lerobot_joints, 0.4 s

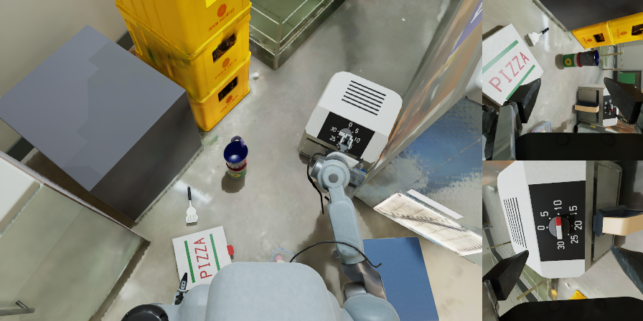R joints -50 74 19 104 90 40 74, 575 -314 339, 63 -32 -71, -63 33 -70, 101. L joints 153 -63 -23 -125 -95 -24 29, 107 226 310, 88 -6 -47, 45 -23 86, 79. Camera 74 31 1449, 37 2 -93, 2 -100 -1
{"right_j1.pos": -49.6, "right_j2.pos": 74.1, "right_j3.pos": 18.7, "right_j4.pos": 104.3, "right_j5.pos": 89.8, "right_j6.pos": 39.7, "right_j7.pos": 74.2, "right_grip.pos": 100, "left_j1.pos": 152.9, "left_j2.pos": -62.9, "left_j3.pos": -23.2, "left_j4.pos": -124.9, "left_j5.pos": -95.1, "left_j6.pos": -24.4, "left_j7.pos": 28.7, "left_grip.pos": 78}

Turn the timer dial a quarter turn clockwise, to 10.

{"right_j1.pos": -51.0, "right_j2.pos": 77.8, "right_j3.pos": 21.5, "right_j4.pos": 105.7, "right_j5.pos": 86.3, "right_j6.pos": 36.3, "right_j7.pos": 74.9, "right_grip.pos": 100, "left_j1.pos": 152.9, "left_j2.pos": -62.9, "left_j3.pos": -23.2, "left_j4.pos": -124.9, "left_j5.pos": -95.1, "left_j6.pos": -24.4, "left_j7.pos": 28.7, "left_grip.pos": 79}
